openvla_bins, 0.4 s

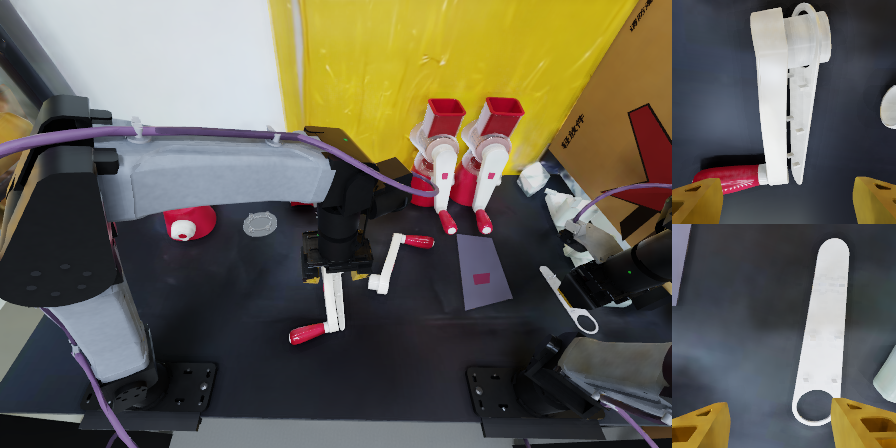R 428 118 521, -5 50 86, 95 -25 20, 45. L -2 88 517, -3 64 77, 99 -7 10, 56. Camera 553, 0 -61 -79

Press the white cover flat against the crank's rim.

128 128 128 128 128 128 119 128 129 130 128 128 128 155
